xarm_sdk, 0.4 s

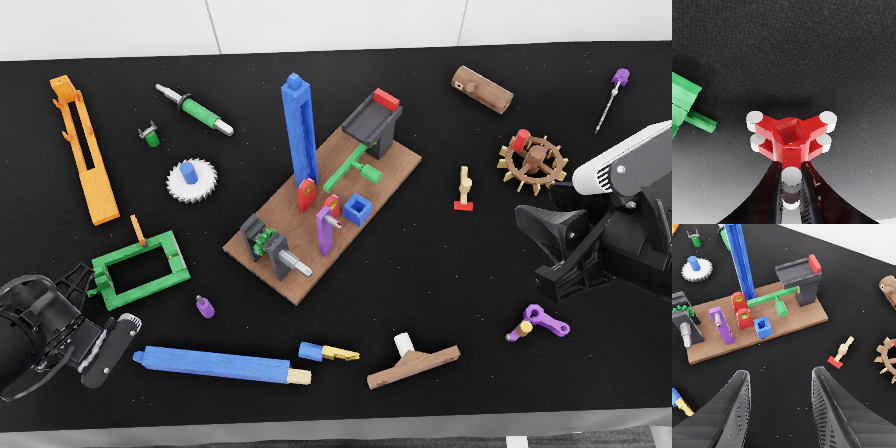R 222 -177 298, 68 41 -61, 51 -86 -2, 32. L 227 348 54, 29 41 -87, -86 51 -5, 9. Camera 2 -3 704, 47 0 -88, -4 -100 -2
right.set_servo_cartesian([222.5, -177.1, 298.2, -177.9, -52.5, 28.8])
right.set_gripper_position(273)
left.set_servo_cartesian([226.7, 348.3, 53.8, -177.0, 29.6, -119.2])
left.set_gripper_position(74)

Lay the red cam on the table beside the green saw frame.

right.set_servo_cartesian([222.3, -177.0, 298.2, -177.8, -52.5, 28.7])
right.set_gripper_position(281)
left.set_servo_cartesian([224.8, 350.1, 50.6, -177.2, 29.7, -119.5])
left.set_gripper_position(0)
